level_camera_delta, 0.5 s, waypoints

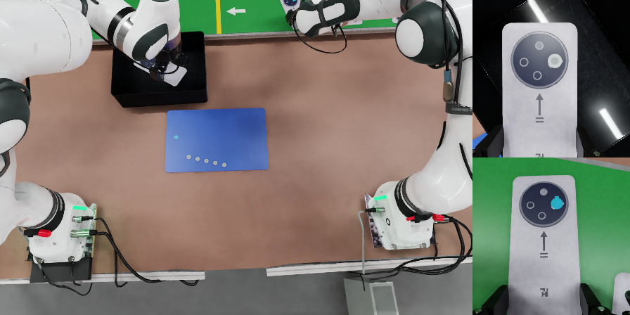R 240 973 856, -11 94 33, 95 1 30, 73. L -223 896 589, -15 99 8, 50 1 87, 73. Camera 1029, 0 95 31, 100 0 0

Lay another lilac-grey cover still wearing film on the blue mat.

R502453497499500500486 L435497527498520497487
